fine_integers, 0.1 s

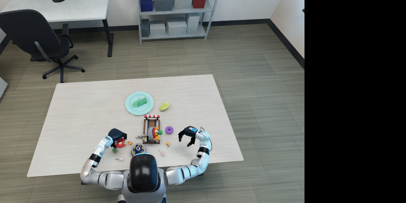R 228 -259 149, -63 53 -57, 65 76 -1, 45, tips -56 55 113, -54 108 120, -62 49 36. L 270 160 126, -14 -10 -99, 65 -76 -1, 68, tips 7 41 125, 8 123 132, 42 42 54. Camera -154 -32 1215, 56 -3 -83, -7 -100 -1
22848,-25909,14913,-7677,-20639,-3905,4533,-5630,5453,11294,-5384,10816,12037,-6197,4883,3588,26963,15974,12583,28880,10743,-2555,6833,692,4110,12450,823,12301,13232,4181,4182,5411

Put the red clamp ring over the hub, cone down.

22847,-25928,14937,-7691,-20643,-3912,4920,-5619,5523,11297,-5376,10788,12036,-6196,4883,3586,25965,12833,13570,29622,8604,-2665,5493,713,4022,12441,846,12390,13228,4181,4182,5408
